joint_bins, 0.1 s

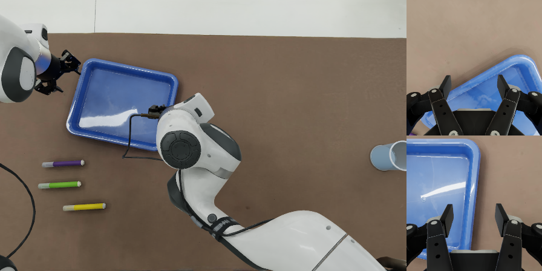R joints 29 33 12 -87 -28 142 66, 635 85 109, 43 13 -89, -9 -98 -19, 57. L joints 1 38 -4 -76 0 117 -45, 741 423 56, 3 -4 -100, 72 -69 5, 74. Camera 444 12 865, 15 -2 -99, 0 -100 2

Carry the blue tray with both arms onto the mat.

129 130 126 127 127 132 130 165 135 128 121 128 126 125 158 186
